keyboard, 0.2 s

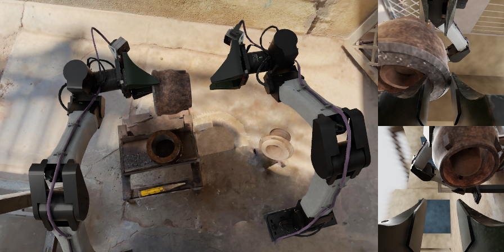R 67 721 334, -99 0 -16, 0 100 0, 43. L -88 715 324, 98 -2 20, -4 -100 9, 27. Camera 1328, 0 96 28, 100 0 0

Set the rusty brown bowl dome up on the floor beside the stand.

R> a15 r1 k1 e1 x1 L> d1 s1 i1 x27
